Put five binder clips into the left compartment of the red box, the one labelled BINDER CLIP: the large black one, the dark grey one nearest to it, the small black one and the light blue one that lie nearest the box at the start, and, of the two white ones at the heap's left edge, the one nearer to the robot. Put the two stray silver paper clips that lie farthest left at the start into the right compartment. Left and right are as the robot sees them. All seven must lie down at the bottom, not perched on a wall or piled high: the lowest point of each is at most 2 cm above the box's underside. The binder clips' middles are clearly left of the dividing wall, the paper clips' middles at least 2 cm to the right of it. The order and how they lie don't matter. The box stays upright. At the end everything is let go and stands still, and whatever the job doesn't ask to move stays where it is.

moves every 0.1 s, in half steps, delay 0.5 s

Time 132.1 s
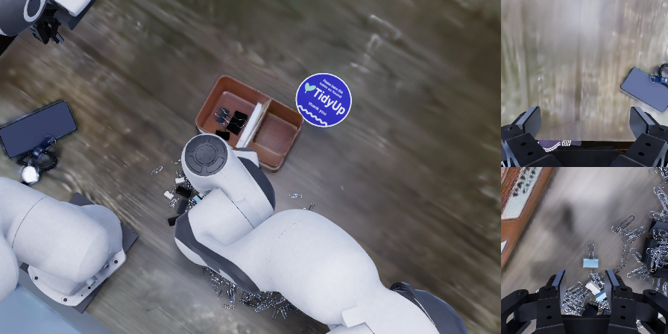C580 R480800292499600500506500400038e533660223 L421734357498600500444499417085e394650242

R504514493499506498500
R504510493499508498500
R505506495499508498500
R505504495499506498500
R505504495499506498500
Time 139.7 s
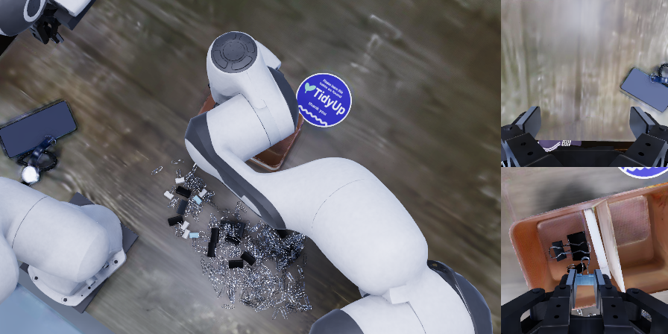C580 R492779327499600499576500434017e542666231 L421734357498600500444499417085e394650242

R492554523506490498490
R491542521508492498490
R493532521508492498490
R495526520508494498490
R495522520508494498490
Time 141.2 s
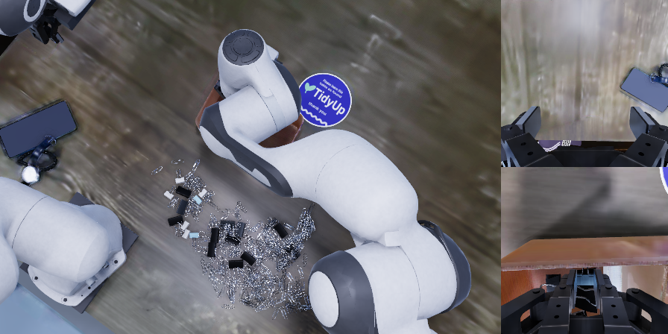C580 R495802335499600496586499449017e544682244 L421734357498600500444499417085e394650242

R498502509
R499500504
hold
hold
hold
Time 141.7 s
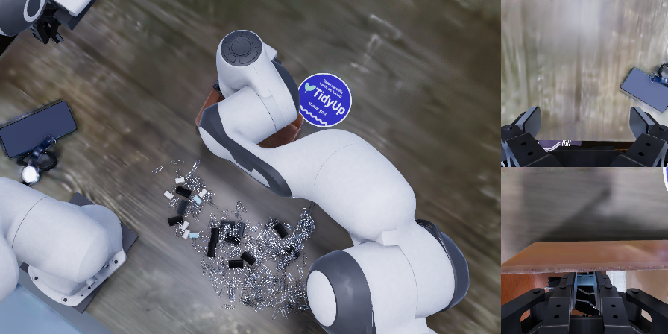C580 R494803336500600498587499451017e543683244 L421734357498600500444499417085e394650242

hold
R501490498500500500514
R501482498500500500509
R501460498500500500509
R501440496
R490410486498502501500
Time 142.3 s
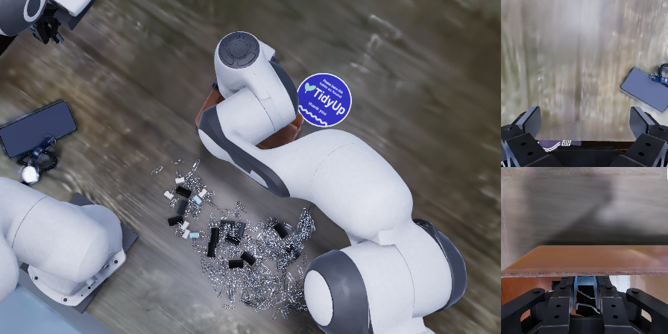C580 R494803337500600500588500452017e542683245 L421734357498600500444499417085e394650242

R481388474496504501500
R460394453494510502500
R447408436492516502500
R440428423492520500500
R434454410492522500500
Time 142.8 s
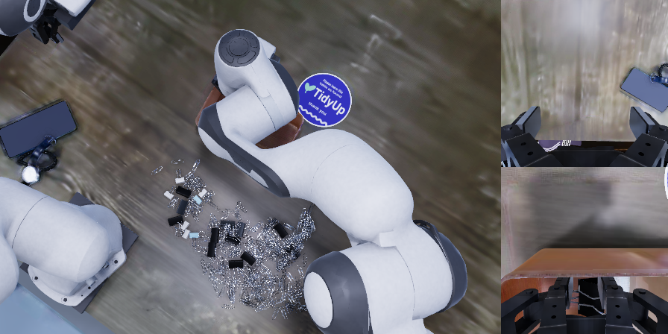C580 R494800339500600502587501452026e542681244 L421734357498600500444499417085e394650242

R429472406491522498500
R428482404491522498500
R429486406492522500500
R429488407494524500500
R430488411494524500500
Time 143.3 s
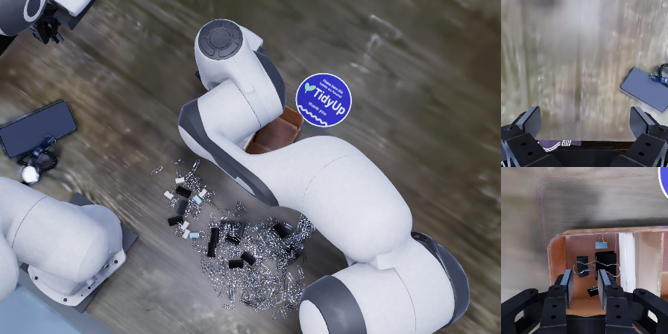C580 R485784336499600504585502447026e539674238 L421734357498600500444499417085e394650242

R428492412494524500500
R426494412496524501500
R429494414496524501500
R432508417496524501500
R437522420496524501500
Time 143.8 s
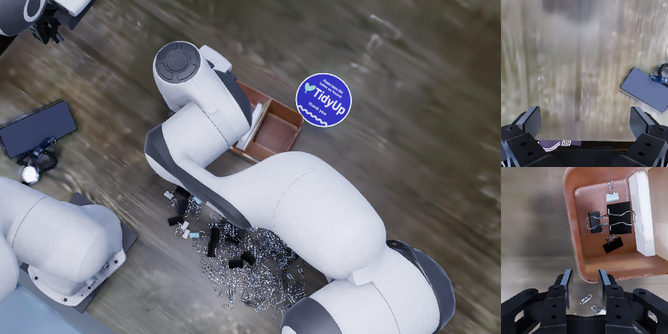C580 R470782324500600502579501438026e533670235 L421734357498600500444499417085e394650242

R440532425496524501500
R456554437496524501500
R468574451496524501500
R485562469498518501500e490518515 Le500500500
R497544482498512501500e505518517 Le500500500
